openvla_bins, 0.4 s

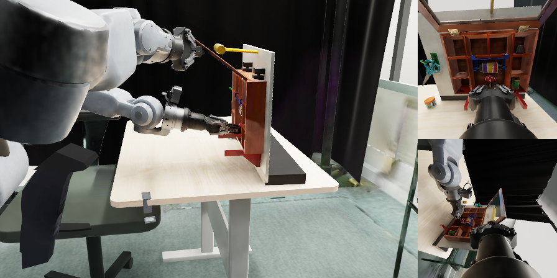R -16 -213 899, 46 -13 88, 6 -98 -18, 0. L 107 -25 1084, 98 18 14, 8 30 -95, 15. Camera 406, 0 -95 -30

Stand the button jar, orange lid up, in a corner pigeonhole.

128 128 128 128 128 128 0 101 127 126 128 128 128 84
